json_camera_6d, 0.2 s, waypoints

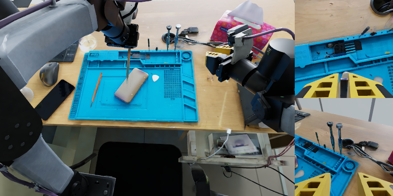R 195 -133 478, -43 -63 65, 88 -44 16, 26. L -60 -189 548, 19 -5 98, 97 16 -18, 7. Camera 552, -7 -41 -91
{"right": {"position": [0.195, -0.133, 0.478], "rotation": [-0.185, -0.641, -0.745, 0.884, -0.440, 0.160], "gripper": 0.026}, "left": {"position": [-0.060, -0.189, 0.548], "rotation": [0.143, -0.986, -0.082, 0.971, 0.155, -0.183], "gripper": 0.007}}

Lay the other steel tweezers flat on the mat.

{"right": {"position": [0.177, -0.152, 0.505], "rotation": [-0.162, -0.576, -0.801, 0.877, -0.456, 0.151], "gripper": 0.025}, "left": {"position": [-0.096, -0.146, 0.571], "rotation": [0.183, -0.963, 0.199, 0.973, 0.149, -0.175], "gripper": 0.000}}
